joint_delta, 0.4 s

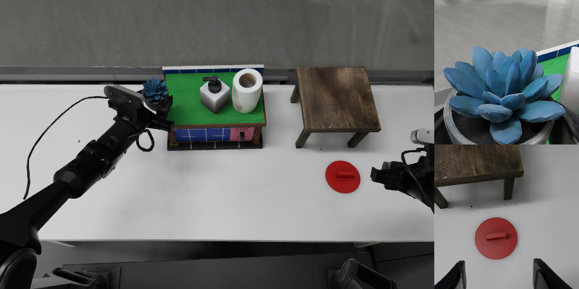R joints -31 46 -54 14 66 -22, 202 -358 283, 59 -10 -80, -17 -99 0, 45. L joints -19 89 -44 22 -24 -19, 417 141 230, 86 -40 -31, -43 -90 -1, 59. Camera 3 5 849, 42 -1 -91, -2 -100 0

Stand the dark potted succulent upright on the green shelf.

R500500500500500500501 L463579432489509504459
